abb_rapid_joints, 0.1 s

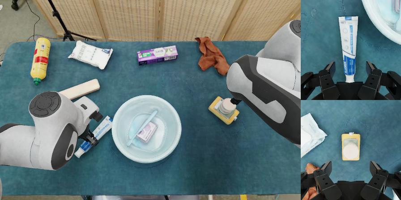R joints -13 9 7 -124 -1 133 79, 553 -301 197, 0 0 -100, -79 62 0, 75. L joints -4 -5 2 -160 0 155 -11, 378 239 102, -1 0 -100, -58 -82 1, 62. Camera 244 -9 852, 37 3 -93, 9 -100 0
T_ROB_R: MoveAbsJ [-12.7,8.8,7.1,-124.1,-1.3,132.8,78.8], vmax, fine, tool0;
T_ROB_R: g_MoveTo 75.3;
T_ROB_L: MoveAbsJ [-4.3,-4.6,2.3,-160.0,-0.3,154.8,-11.1], vmax, fine, tool0;
T_ROB_L: g_MoveTo 62.0;

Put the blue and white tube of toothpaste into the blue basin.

T_ROB_R: g_MoveTo 75.0;
T_ROB_L: MoveAbsJ [-4.1,-2.5,2.6,-160.0,-0.4,157.2,-10.4], vmax, fine, tool0;
T_ROB_L: g_MoveTo 61.6;
